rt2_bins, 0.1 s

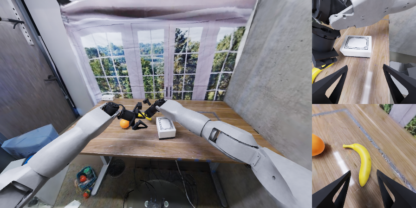R 846 128 75, 49 51 -70, 79 -59 12, 65. L 636 132 157, 16 -81 -57, -98 -20 0, 89. Base. Camera 153 62 574, 86 0 -51, 0 -100 0

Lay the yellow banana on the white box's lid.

0 128 127 128 128 128 128 68 128 128 128 128 128 128 2 128 128 128
